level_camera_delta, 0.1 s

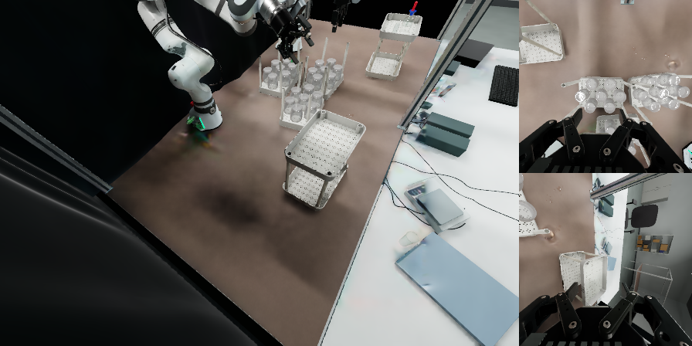R 140 393 805, 57 57 -59, 49 -81 -32, 88. L 387 504 1295, 1 100 -1, -56 0 -83, 79. Camera 861, -6 82 57, 100 7 0

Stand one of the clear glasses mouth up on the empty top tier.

R504503515480485505500 L455534467501500501501
